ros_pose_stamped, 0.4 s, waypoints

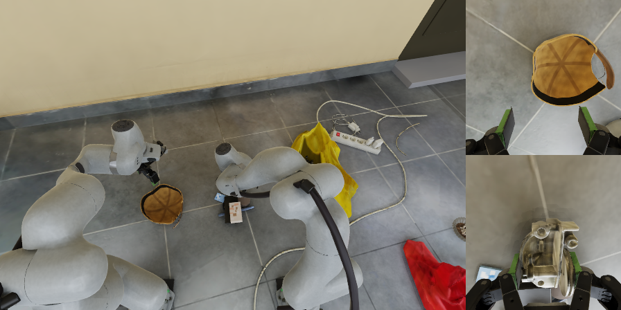R 496 -48 38, 2 -18 -98, 4 -98 18, 63. L 426 335 244, 0 0 -100, -64 -77 0, 84. Camera -128 4 1224, 57 -3 -82, -1 -100 3
right_pose: {position: {x: 0.4964, y: -0.0479, z: 0.0379}, orientation: {x: 0.996, y: 0.020, z: 0.011, w: 0.088}}
right_gripper: {position: 0.0628}
left_pose: {position: {x: 0.4256, y: 0.3353, z: 0.2439}, orientation: {x: 0.940, y: -0.342, z: 0.000, w: 0.000}}
left_gripper: {position: 0.0843}

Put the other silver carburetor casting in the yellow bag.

right_pose: {position: {x: 0.4909, y: -0.0483, z: 0.1234}, orientation: {x: 0.996, y: 0.022, z: 0.004, w: 0.088}}
right_gripper: {position: 0.0229}
left_pose: {position: {x: 0.4255, y: 0.3353, z: 0.2441}, orientation: {x: 0.939, y: -0.343, z: -0.001, w: 0.000}}
